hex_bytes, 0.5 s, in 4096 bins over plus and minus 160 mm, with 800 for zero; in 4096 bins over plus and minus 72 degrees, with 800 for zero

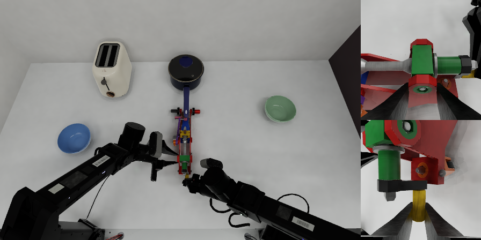R 19 741 123, -65 70 31, 73 69 -2, 13. L -26 714 198, 88 48 -3, -3 -1 -100, 26. Camera 805, -1 90 44, 100 1 0

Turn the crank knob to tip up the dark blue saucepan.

7EF6238968258107FCFFF8008008008027FC7FFFFF
